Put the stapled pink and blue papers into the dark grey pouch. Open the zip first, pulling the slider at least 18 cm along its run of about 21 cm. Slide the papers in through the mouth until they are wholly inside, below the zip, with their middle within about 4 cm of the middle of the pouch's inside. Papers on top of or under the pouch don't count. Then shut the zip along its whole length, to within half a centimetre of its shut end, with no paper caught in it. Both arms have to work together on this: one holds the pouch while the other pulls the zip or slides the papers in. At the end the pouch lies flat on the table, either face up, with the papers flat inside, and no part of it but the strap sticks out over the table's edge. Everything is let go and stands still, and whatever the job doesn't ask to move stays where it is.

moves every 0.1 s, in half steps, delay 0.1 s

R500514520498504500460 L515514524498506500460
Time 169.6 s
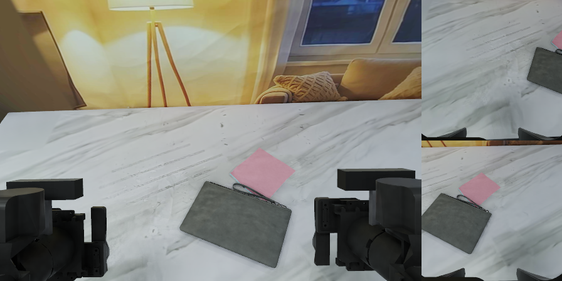C545 R553624311496568573600503503073 L444625308501570571600499500073

R498528541494508501460 L527528546498512500460
R500542561490512500460 L540542567496516501460
R501544555490512500461 L534542558494514501461
R501550555490514500483 L536544560495516503483
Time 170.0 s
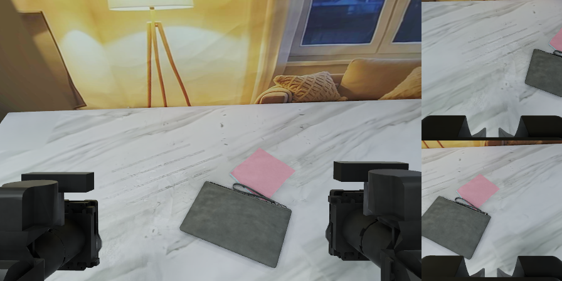C545 R553627318498570572600503500001 L448629315503571570600499496000

R501546555490516500500 L539540564498518502500
R502550569490518500500 L548544576498522502500
R501544555492516500500 L540542559498518500500
R500548553490516500500 L540544559496518501500
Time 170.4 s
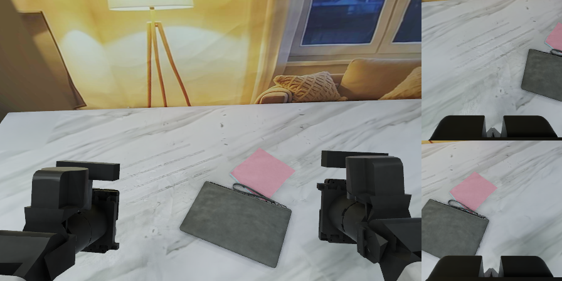C545 R552632325501572569600503495000 L452633323507571570600500490000

R501548555489516498500 L543544561496520501500
R501554567489518498500 L552548575496522501500
R502552549489516498500 L544548557496520501500
R501558547487516498500 L543552553494520499500
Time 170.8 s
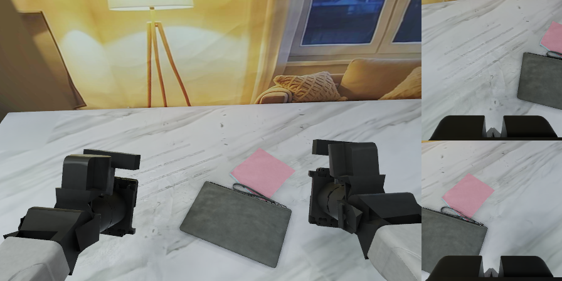C545 R552636334505574567599503489000 L457637332511572569599501483000

R502554551487516498500 L546552556494522501500
R500558563487518498500 L553554571494524501500
R500558543485514499500 L545552552494520501500
R499566537484516499500 L544558548492520500500
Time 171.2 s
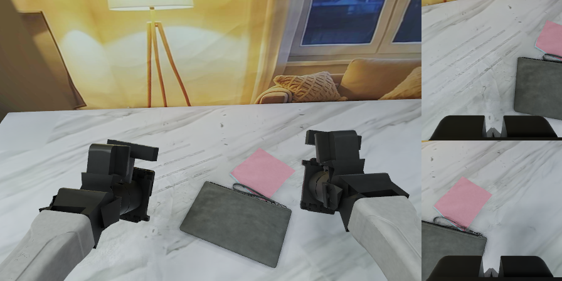C545 R552641343509576565599503483000 L463642342516572567597501475000

R500566539482516500500 L545558550492520500500
R500572549482518500500 L552564565492524502500
R500570529479514498500 L545562544490520502500
R502580520475514497500 L545568540488522502500
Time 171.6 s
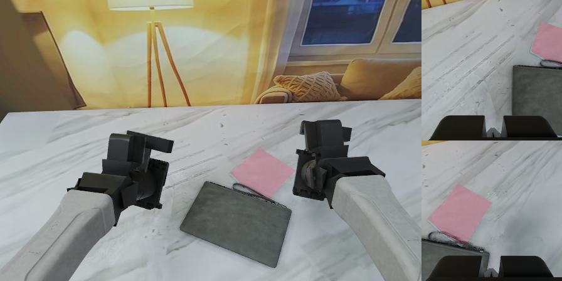C545 R552645353512576564597504477000 L468647352521572566595502468000

R502582518473516497500 L545570540488522502500
R500584529475516499500 L546572546488522502500
R501582514475514499500 L540576525484520503500
R502584500475510497500 L535582509482516502500
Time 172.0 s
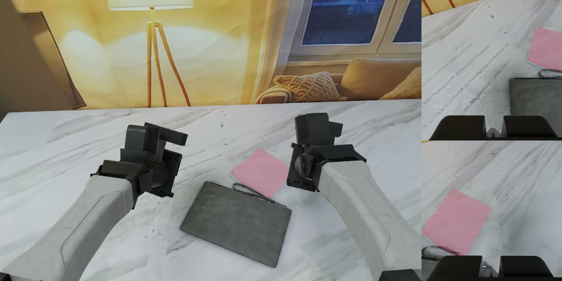C545 R551650361515578561596504472000 L474650362526571566592503461000

R502580491477508496500 L529580500480512502500
R501574494481506496500 L524576499482508502500
R501572494483506497500 L522574496482506502500
R501568494483504497500 L520574490480506502500
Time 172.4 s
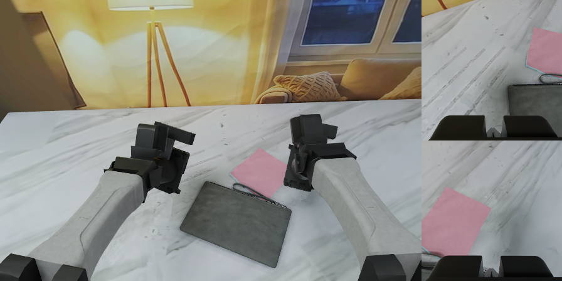C545 R552656364516580558595503470000 L477654367528571565591503458000

R499564496485504497500 L519570492482506502500
R500560498487504496500 L518568490482506502500
R501558496487504496500 L518568486482504502500
R500558498487504496500 L518568488482504504500
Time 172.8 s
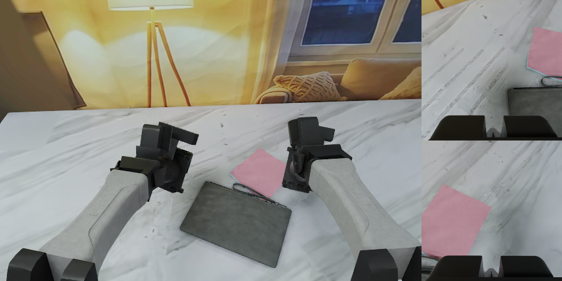C545 R552659365516581556595502469000 L478657369528571565590503457000

R500556498487502498500 L518568486482504504500
R499552496487502498500 L513564483482504502500
R500550492487502496500 L508562478480502502500
R500548490487502498500 L504558479480502504500
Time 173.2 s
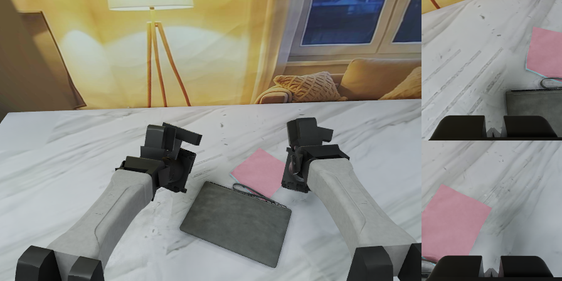C545 R552660366517581556595502469000 L480658370529571565590503457000

R500548490487502496500 L506558478480502504500
R500548488487502496500 L506562476480502504500
R500548488487502498500 L505564473480502504500
R500548488487502496500 L503566473478502504500
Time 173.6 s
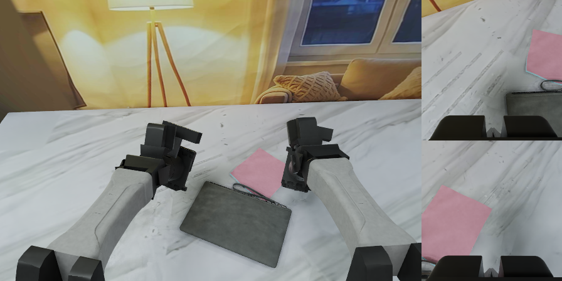C545 R552660366517581556595502469000 L480657371529570565590503457000

R500548488487502496500 L503566473478502504500
R500550488487502496500 L505566473478502504500
R500548488487502496500 L503566473480502504500
R500548488487502496500 L503564473480502504500
R500548488487502496500 L503564473480502504500
R500548488487502496500 L505564473480502504500
R500548488487502496500 L503564473480502504500
R500544488487502498500 L505564473480502504500
R500530488492502500500 L503564473480502504500
R502512491 L503564473480502504500
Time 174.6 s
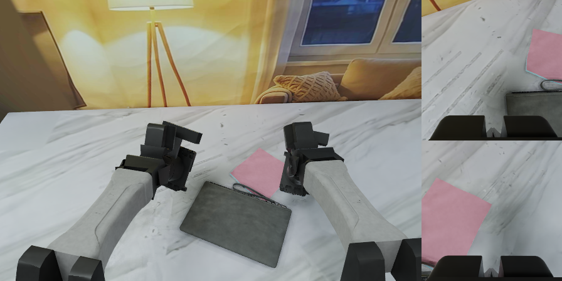C545 R551666365517583553595500469000 L480657371529570565590503457000

R503502493 L505564473480502504500
R503500493 L505564473480502504500
R503500493 L503564473480502504500
R503500493 L503564473480502504500
R503502493 L503564473480502504500
R503500493 L505564473480502504500
R503502493 L505564473480502504500
R503500493 L503562473480502502500
R503500493 L503558475482502504500
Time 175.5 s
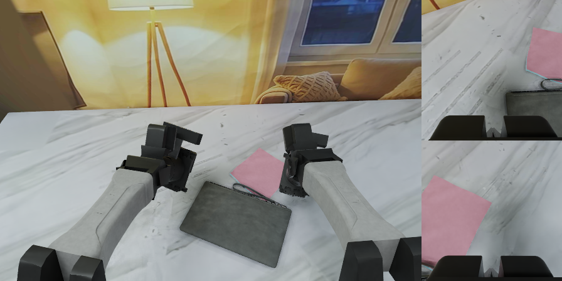C545 R551666365518583553595500469000 L480658371529571564590503456000

R503502493 L501554475482502504500
R503502493 L501554475482502504500
R503502493 L501554475482502504500
R500512490 L503564475482502502500
R498522488 L505574475482502504500
R495530487 L507578474484502503500
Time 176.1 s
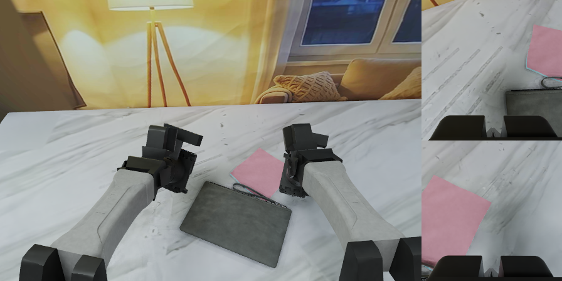C545 R551667365518584552595500468000 L480660371529572563590502456000

R494526491 L507576474486502501500
R494512501 L509562482490502500500
R493504507508500500500 L507550493
R496500509508500500500 L508540498
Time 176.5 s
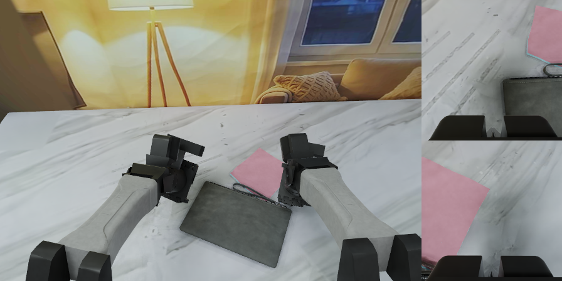C545 R551672362518586548595498468000 L480668367528576558590501456000

R498502509508500500500 L510538498
R497506505506500501500 L510540498
R497508505506502501500 L510542498
R496512503 L512542498
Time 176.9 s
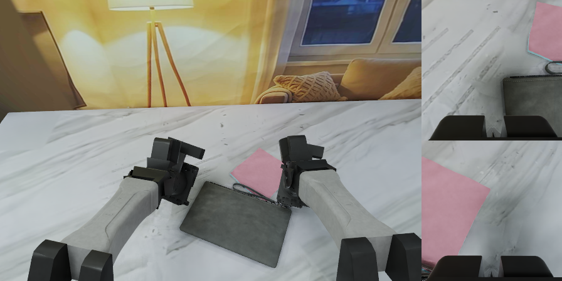C545 R551674362518585549595498468000 L481670367528576558590501456000

R498512502 L510540498
R496512503 L508536498
R496512503 L508530498
R496512503 L506528499
